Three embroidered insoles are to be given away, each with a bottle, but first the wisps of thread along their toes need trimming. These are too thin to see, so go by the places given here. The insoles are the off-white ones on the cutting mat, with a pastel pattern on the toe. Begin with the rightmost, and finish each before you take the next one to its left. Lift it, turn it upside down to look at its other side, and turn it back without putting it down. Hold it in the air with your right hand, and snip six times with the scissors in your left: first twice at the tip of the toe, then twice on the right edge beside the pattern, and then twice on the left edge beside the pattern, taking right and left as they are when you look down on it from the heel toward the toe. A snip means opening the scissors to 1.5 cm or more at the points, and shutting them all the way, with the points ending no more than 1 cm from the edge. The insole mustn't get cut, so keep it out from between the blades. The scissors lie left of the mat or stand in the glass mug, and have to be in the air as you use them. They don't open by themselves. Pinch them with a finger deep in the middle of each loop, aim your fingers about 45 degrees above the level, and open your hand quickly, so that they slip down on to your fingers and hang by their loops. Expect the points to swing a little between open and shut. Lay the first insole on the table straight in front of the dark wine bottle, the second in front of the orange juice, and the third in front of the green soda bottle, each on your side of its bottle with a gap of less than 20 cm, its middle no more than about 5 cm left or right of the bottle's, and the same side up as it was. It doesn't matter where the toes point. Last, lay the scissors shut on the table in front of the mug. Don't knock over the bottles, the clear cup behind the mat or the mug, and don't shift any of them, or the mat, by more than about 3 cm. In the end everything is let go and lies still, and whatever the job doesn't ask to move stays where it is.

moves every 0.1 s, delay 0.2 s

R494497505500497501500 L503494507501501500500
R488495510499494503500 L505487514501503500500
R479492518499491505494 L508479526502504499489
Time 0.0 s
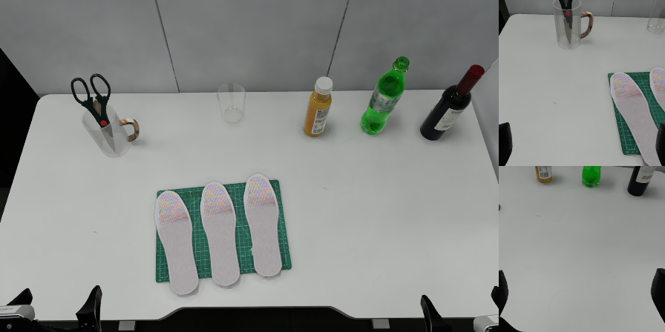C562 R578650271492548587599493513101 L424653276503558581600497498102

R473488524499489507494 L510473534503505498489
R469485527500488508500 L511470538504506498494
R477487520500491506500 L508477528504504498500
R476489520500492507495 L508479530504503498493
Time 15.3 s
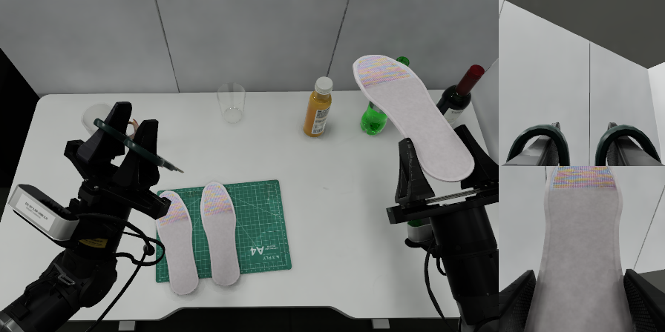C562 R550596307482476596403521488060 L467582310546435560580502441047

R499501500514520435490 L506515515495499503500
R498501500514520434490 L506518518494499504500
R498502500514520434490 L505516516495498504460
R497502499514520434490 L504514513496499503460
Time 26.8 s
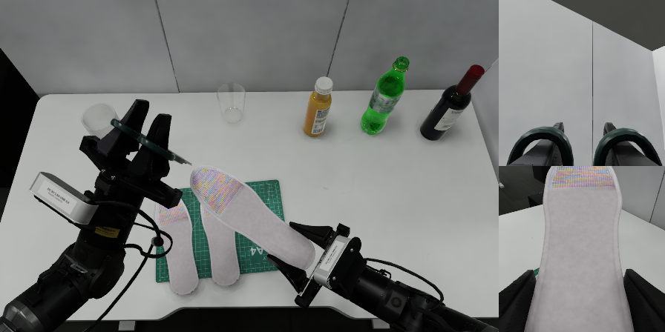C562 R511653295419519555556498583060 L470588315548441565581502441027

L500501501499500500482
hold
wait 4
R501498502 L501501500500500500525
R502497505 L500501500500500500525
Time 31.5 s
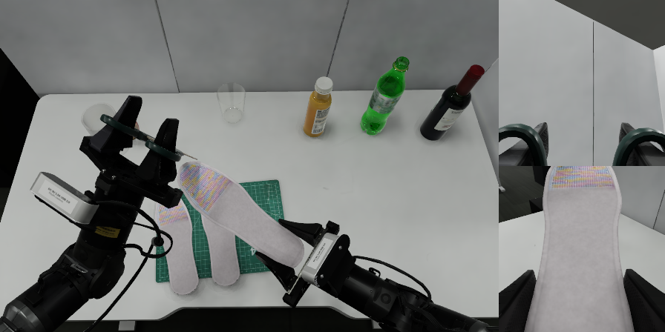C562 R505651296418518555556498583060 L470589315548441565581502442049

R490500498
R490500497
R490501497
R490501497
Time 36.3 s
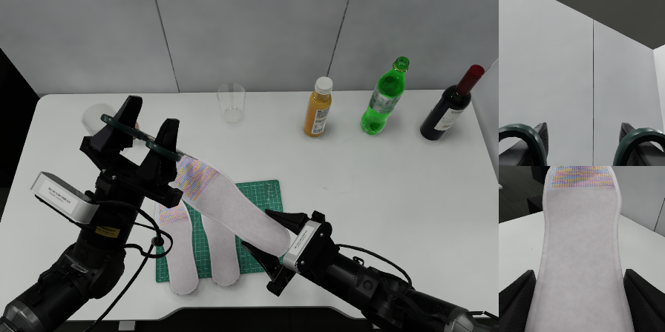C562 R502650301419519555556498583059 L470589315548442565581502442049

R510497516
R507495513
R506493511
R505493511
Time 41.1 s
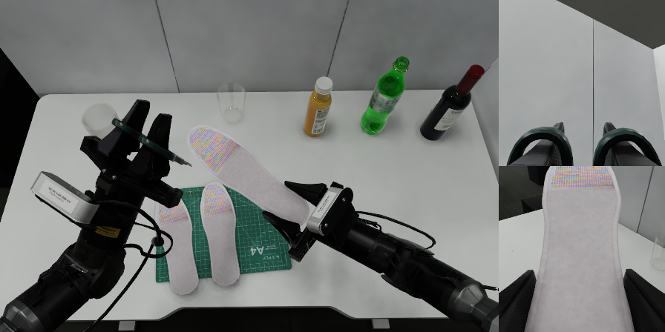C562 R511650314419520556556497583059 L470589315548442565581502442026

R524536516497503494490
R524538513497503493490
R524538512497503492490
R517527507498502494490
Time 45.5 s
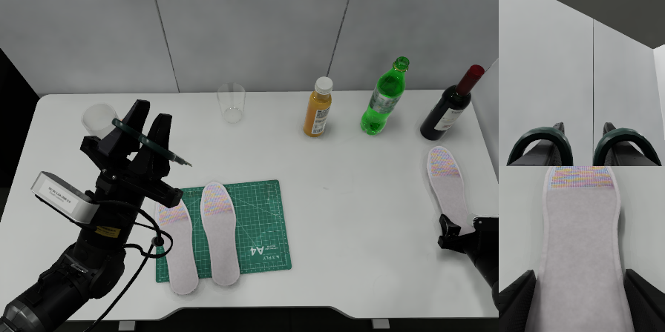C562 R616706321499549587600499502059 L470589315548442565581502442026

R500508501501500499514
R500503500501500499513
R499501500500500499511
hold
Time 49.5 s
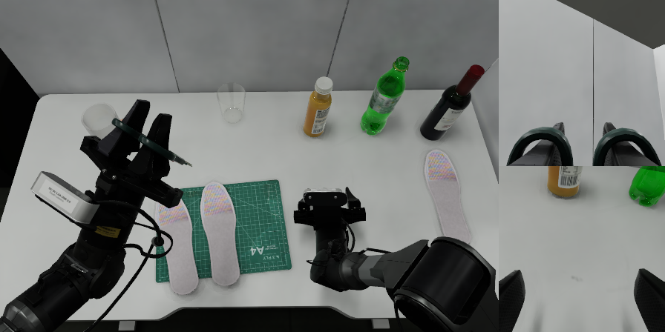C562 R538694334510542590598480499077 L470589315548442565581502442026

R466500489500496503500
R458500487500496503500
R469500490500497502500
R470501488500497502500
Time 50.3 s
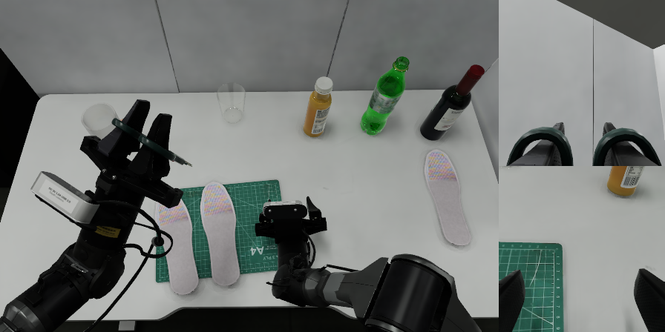C562 R518695328502542591599485505077 L470589315548442565581502442026

R468503480498496503500
R463503476498495503500
R472502482499496502500
R473502480498496502500
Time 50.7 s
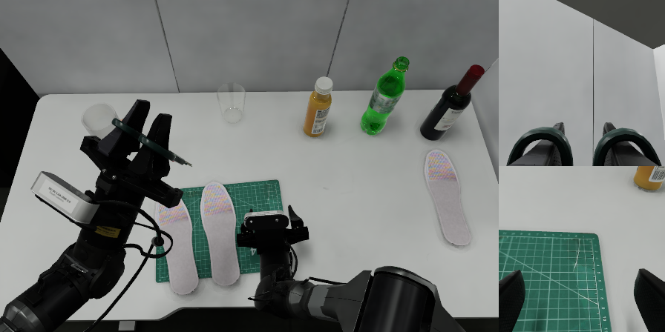C562 R506695322496544590599489509077 L470589315548442565581502442026

R472503476498496503500
R466503471497496503500
R474502478498496503500
R478502479498497502500
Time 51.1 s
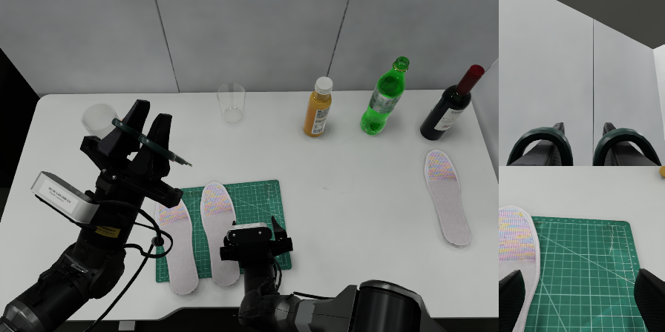C562 R499696317492545589599491513077 L470589315548442565581502442026

R480503479498497502500
R479503479498497502500
R480502479498497502500
R484501483499497501500
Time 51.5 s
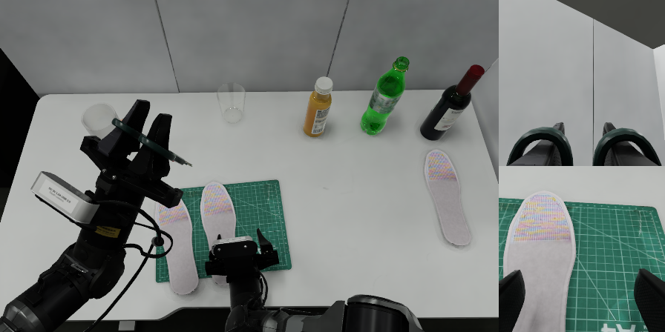C562 R490698309488547588598494516077 L470589315548442565581502442026

R488500488
R491500490499498501500
R492500491
R492500491
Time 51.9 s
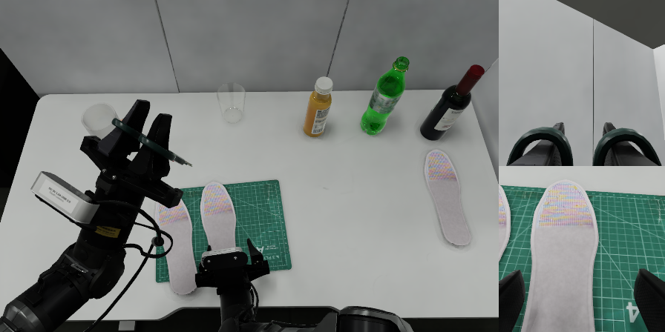C562 R487698305486548587598495518077 L470589315548442565581502442026

R491501491499498501500
R491501491
R492500491
R493500493
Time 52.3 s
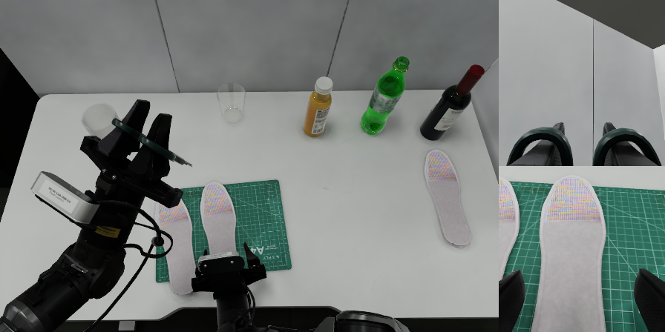C562 R485698303485548586598496519077 L470589315548442565581502442026

R495499495
R497499497
R498499498
R498499498
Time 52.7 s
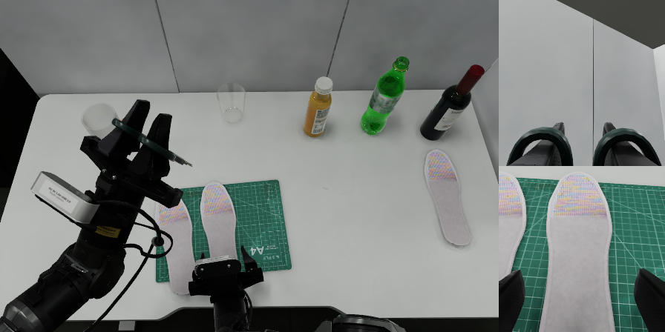C562 R484699302485549586598496519077 L470589315548442565581502442026

R497499498
R498499498
R498499499
hold
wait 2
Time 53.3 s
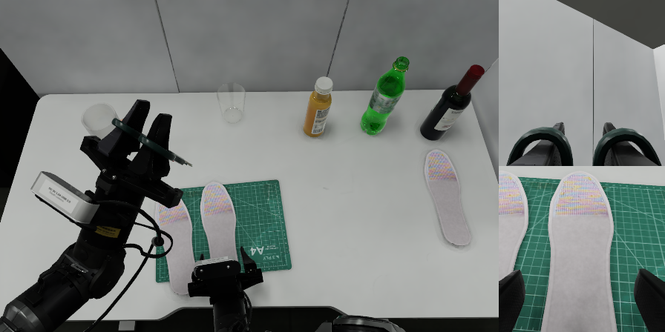C562 R483699302484549586598497520077 L470589315548442565581502442026

R499509500500499501500
R499518500500499502500
R499525500500499503500
R500529500500498503500
R501526499
R502523499
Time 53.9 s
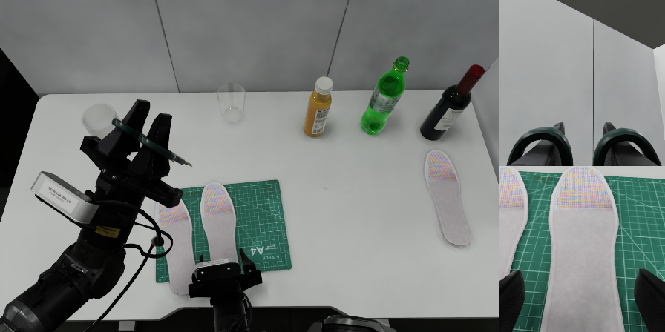C562 R483704302483547587598498520077 L470589315548442565581502442026

R502517499
R502513499
R502509499499500499496
R502507499
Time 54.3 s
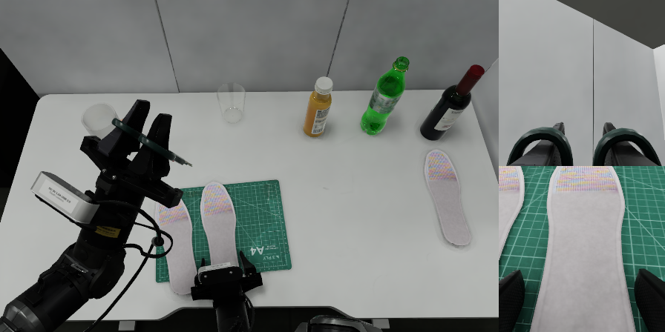C562 R483709302481546587598499521077 L470589315548442565581502442026

R501505499
R501505499
R501505499
R501505499
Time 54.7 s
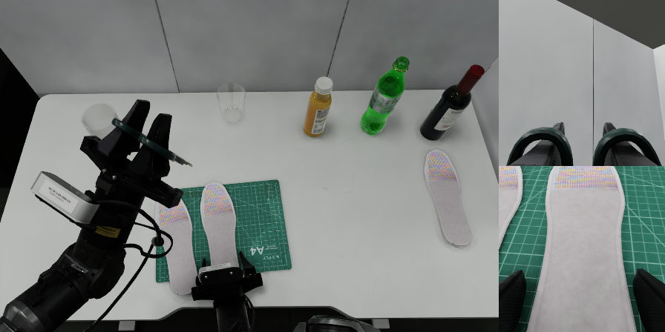C562 R483710302482546587598499521074 L470589315548442565581502442026

R501505499498500500460
R501505499498500500460
R502505499499500499460
R502505499499499499460
R502504499499499499460
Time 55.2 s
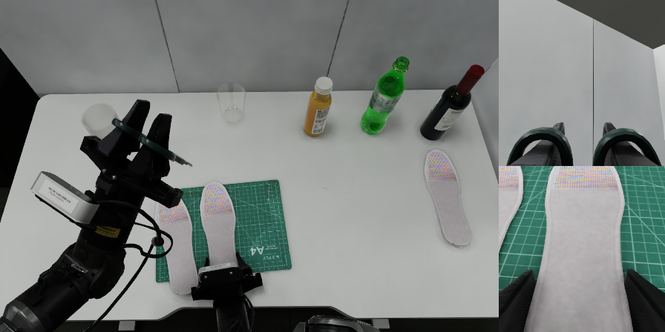C562 R483710302482546587598499521060 L470589315548442565581502442026

R502495499
R501486499
R501465502499499500490
R501445506500499502490
R503429515504499505490
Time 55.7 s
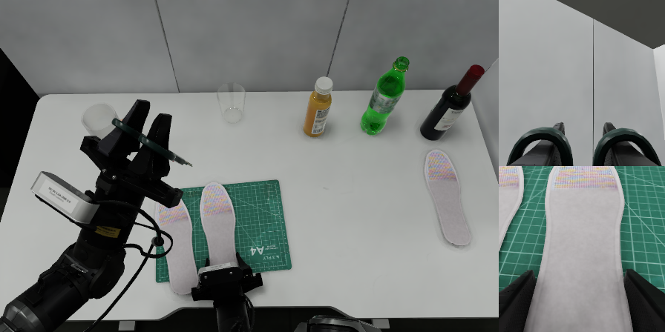C562 R483709301481547586597498522060 L470589315548442565581502442026

R506423523507498507490
R512423526509498507490
R514424526510498507490
R517424525511497506490
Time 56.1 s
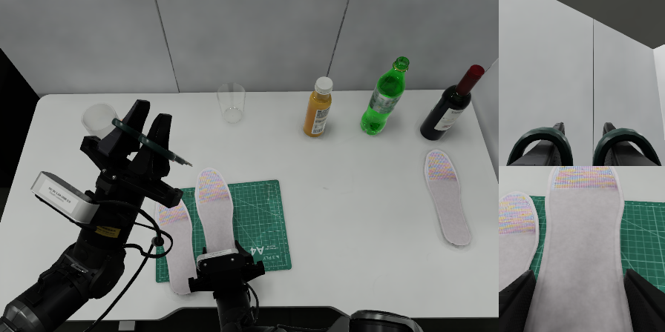C562 R484688306476544586597503525060 L470589315548442565581502442026

R520423524511497506490
R524424522512498506490
R528424520513498506490
R532426518514499506490
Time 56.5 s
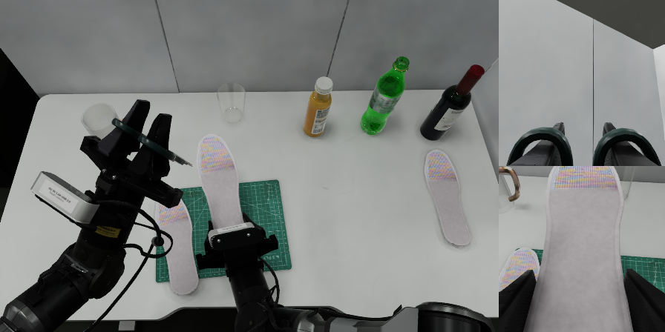C562 R489667312471535589596507529060 L470589315548442565581502442026

R535427516514499505490
R539428513515500505490
R541430511515500504490
R545431508516501504490
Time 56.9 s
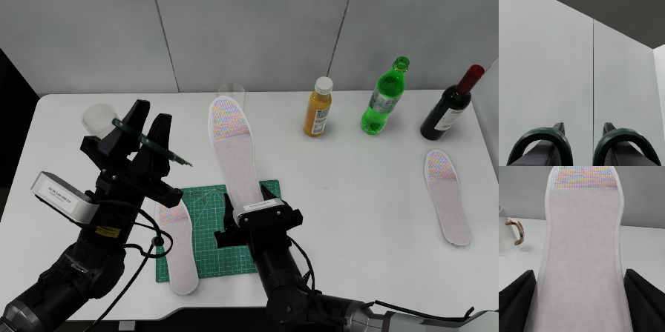C562 R499647317468522592595508531060 L470589315548442565581502442026

R548433506516502503490
R551435502517503503490
R553437500517503503490
R556439496518504502490
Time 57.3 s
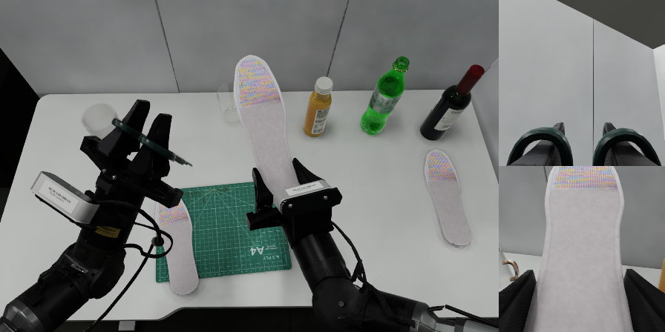C562 R511630318467509594594507532060 L470589315548442565581502442026

R557441493518504501490
R559445489519506501490
R560447486519506501490
R553456485517506500490
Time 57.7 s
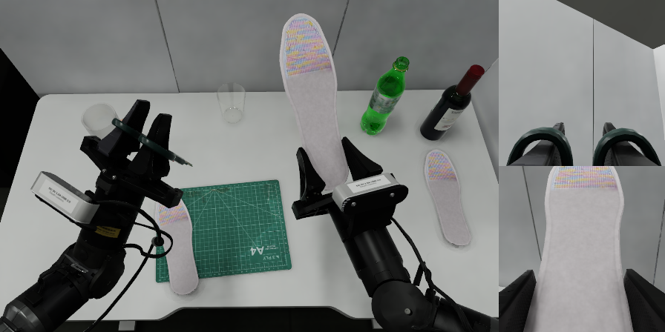C562 R527613317470493595595504530060 L470589315548442565581502442026

R544465486514506500490
R534473488511505500490
R528478490509504500490
R525480492508504500490
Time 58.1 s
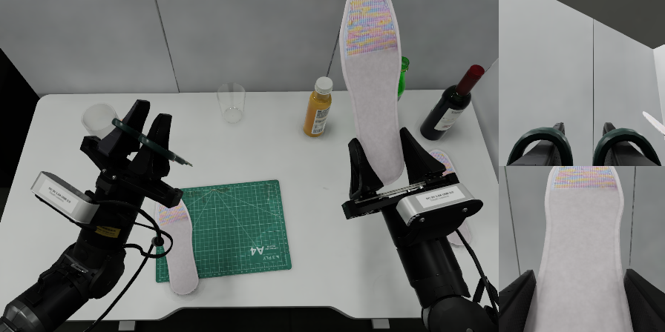C562 R542602312475478594597499526060 L470589315548442565581502442026

R520483493506503500490
R517485493506503500490
R516487493506503501490
R516487493505503501490
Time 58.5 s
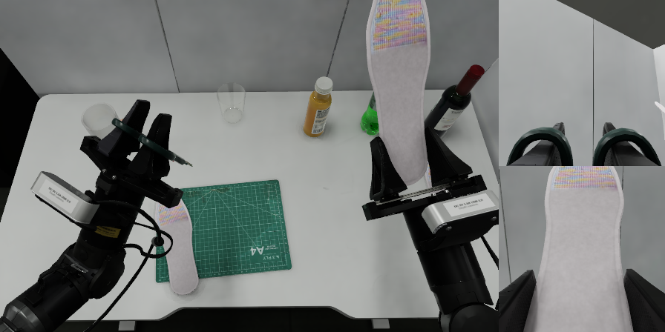C562 R546599311476474594597498524060 L470589315548442565581502442026

R517487494505503501490
R518486494505504501490
R517487494505503501490
R514489494500497522490
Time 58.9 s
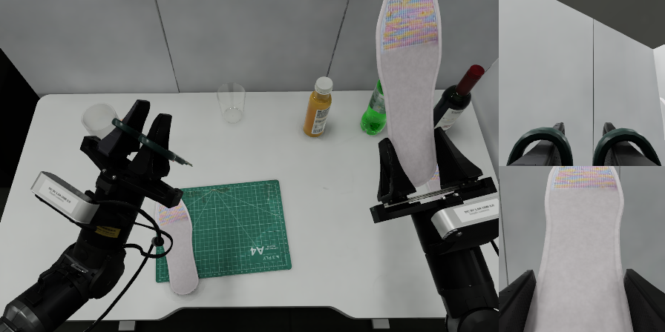C562 R549597309477472593597497523060 L470589315548442565581502442026

R512490495494490543490
R510491496489485560490
R510490496487483565490
R509491496487483566490
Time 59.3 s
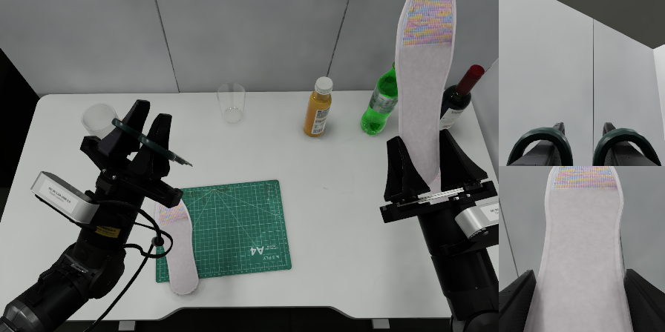C562 R550597309480470593590531530060 L470589315548442565581502442026

R509490496487482567490
R509490497487482567490
R509490496487482567490
R509490496487482566490
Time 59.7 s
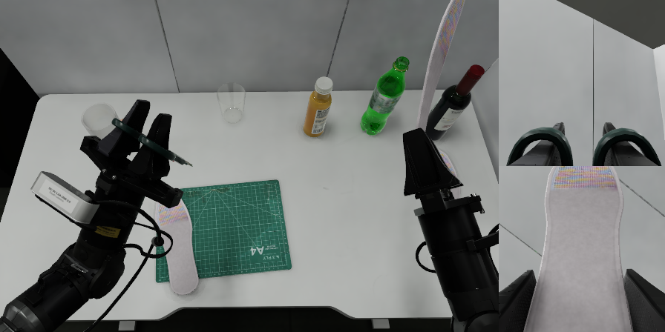C562 R551598309483472595537587532060 L470589315548442565581502442026

R509489496487482567490
R509489496487483567490
R509489496487483566490
R509489496488483566490
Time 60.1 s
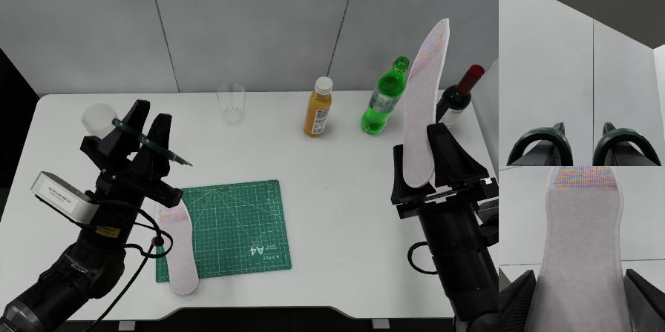C562 R549599309483477596462591515060 L470589315548442565581502442026

R509488496488483567490
R509489496488483567490
R510490496487483567490
R511490496492490546490
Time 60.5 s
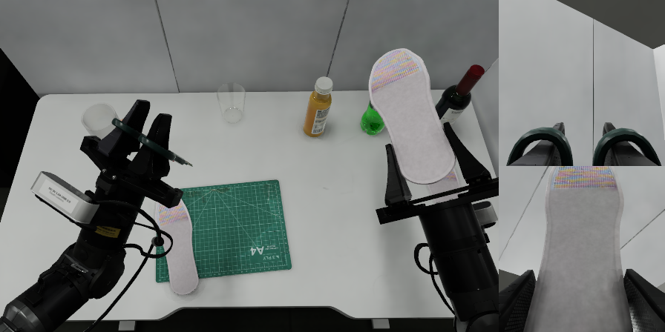C562 R548599309481479596414551494060 L470589315548442565581502442026

R512490497498496525490
R512489497502501510490
R512489497503502505490
R511490496503503503490
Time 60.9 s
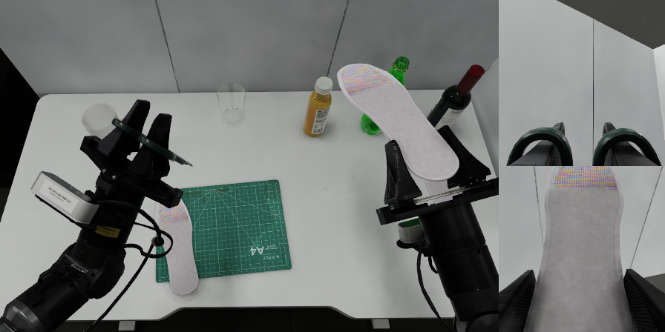C562 R547598309478480596402505479060 L470589315548442565581502442026

R511490496503503503490
R509491497503502502490
R506494498502501502490
R503496499
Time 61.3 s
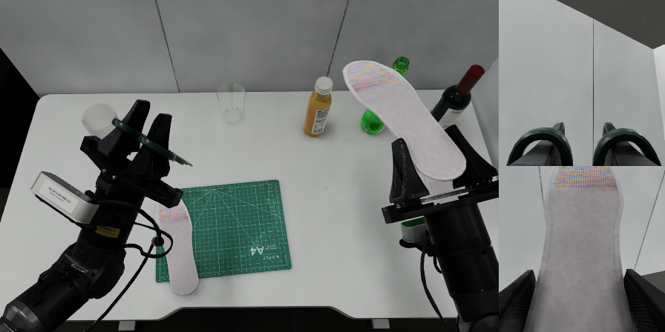C562 R549597308480478596402504480060 L470589315548442565581502442026

R501498500
R501499500
hold
hold
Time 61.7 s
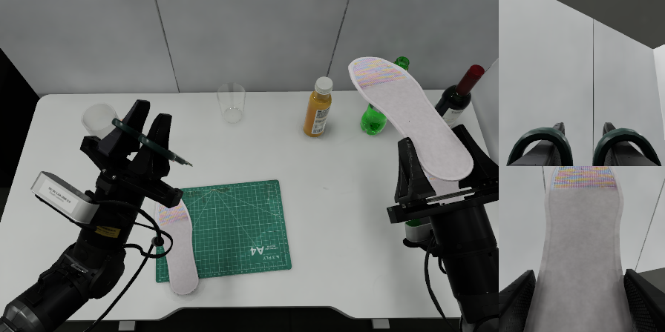C562 R550596308481477595402504481060 L470589315548442565581502442026

hold
hold
hold
R499500500505507479490
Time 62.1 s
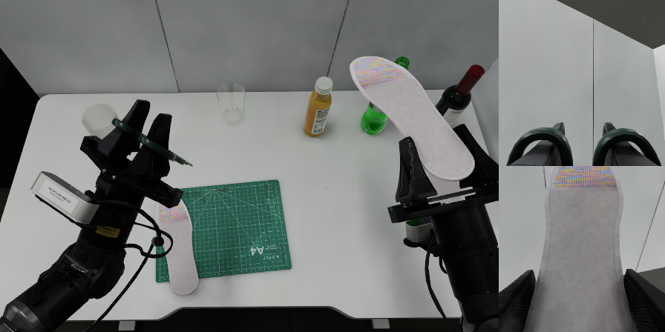C562 R550596308481477595402503481060 L470589315548442565581502442026

R499500500510513458490
R499500500514518441490
R500500500515520436490
R498500500515520435490
R498500500515520435490
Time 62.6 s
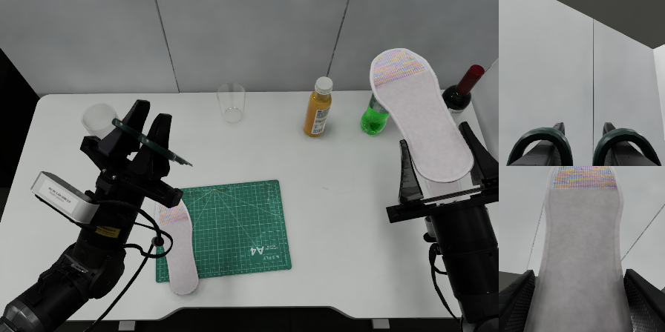C562 R551596308483475595416554500060 L470589315548442565581502442026

R499500500515520435490
R499501499515520435490
R498501499514520434490
R498501500514520434490
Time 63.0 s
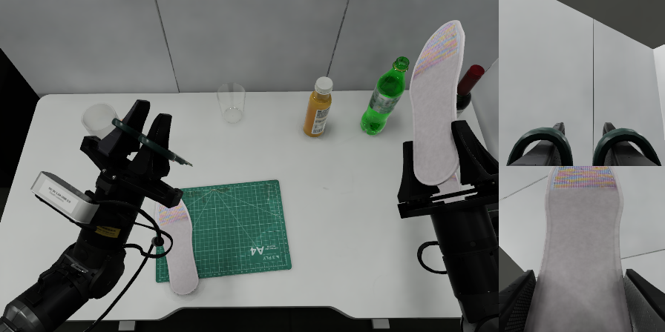C562 R553596308486471595476594525060 L470589315548442565581502442026

R499501500515521434490
R500500500516521435490
R500500500516521435490
R501501500515521434490
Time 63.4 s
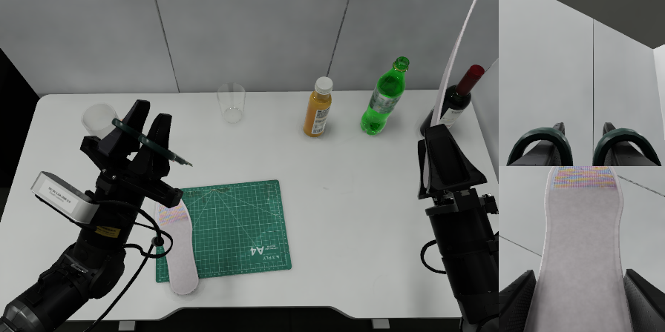C562 R553595308484468593550579535060 L470589315548442565581502442026

R500501500515521434490
R500502500515522434490
R496502501513514455490
R492503503510507475490
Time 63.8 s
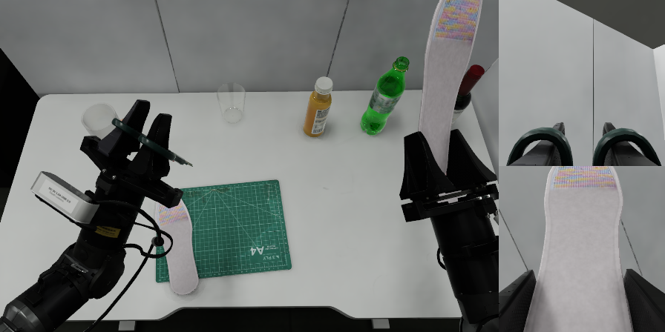C562 R553594308480467592595518527060 L470589315548442565581502442026

R478510505509497488490
R465518507509492490490
R458528506506487491490
R457533505503485491490
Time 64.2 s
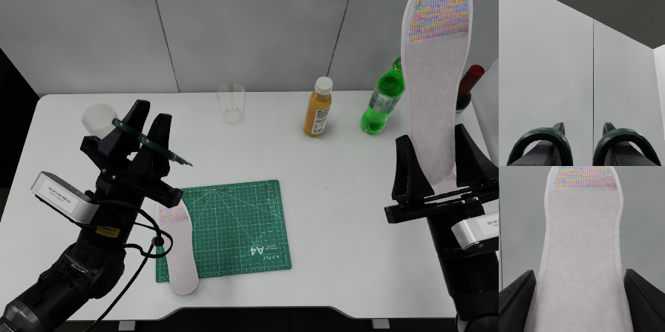C562 R550593308477461589597495523060 L470589315548442565581502442026

R463531503500486492490
R467534502497486492490
R469538501495486492490
R471540501494486492490
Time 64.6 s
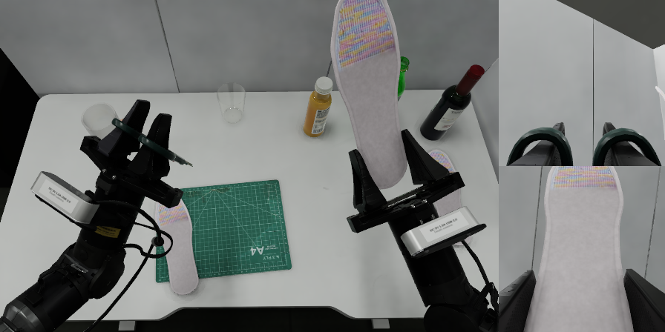C562 R538601309460460582592484537060 L470589315548442565581502442026

R472544500493487492490
R474545499491487492490
R478543498491488493490
R481544497489488493490
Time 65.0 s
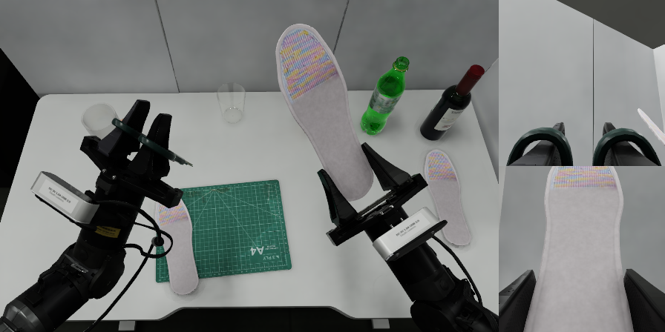C562 R529612310445468577583479551060 L470589315548442565581502442026

R482546495488489493490
R485543495488490493490
R487545494487490493490
R489547493486490493490
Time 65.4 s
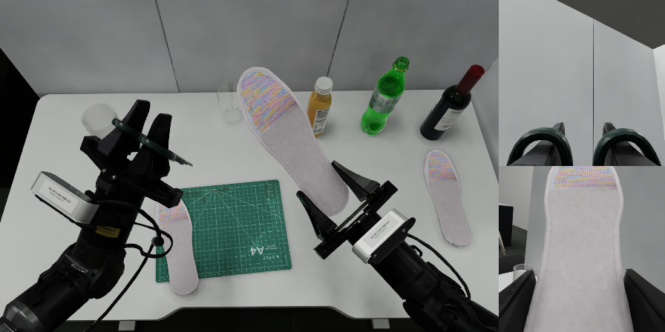C562 R522627309432483571573480565060 L470589315548442565581502442026

R490544492487491494490
R492545490486492494490
R494545489485492494490
R496540490486494495490
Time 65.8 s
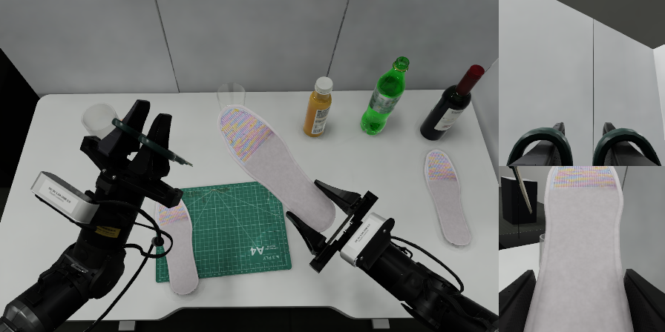C562 R519640307424498565564485575060 L470589315548442565581502442026

R495539487486494494490 L500500500501500500525
R495535486486495494490 L500500500500500500525
R495531487487496495490 L500500500500500500519
R492520486491497497490 L499500500
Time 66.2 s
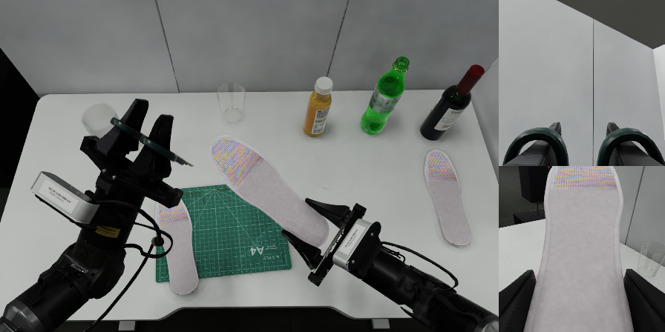C562 R518651303420511559559493581060 L470589315548442565581502442047

R489510486494498498490
R489504488496499499490
R491501491
R492496493
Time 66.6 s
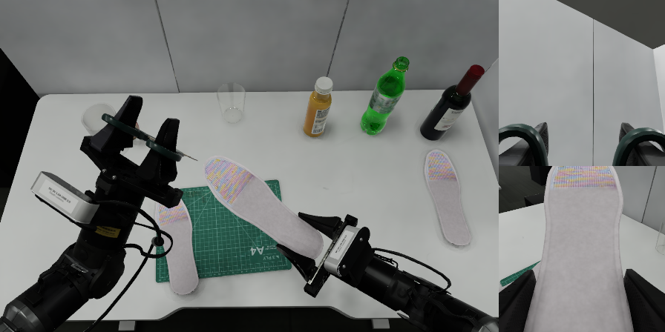C562 R515656300419519555556497583060 L470589315548442565581502442049

R494495496
R494494497
R494493496
R493492495500500501490
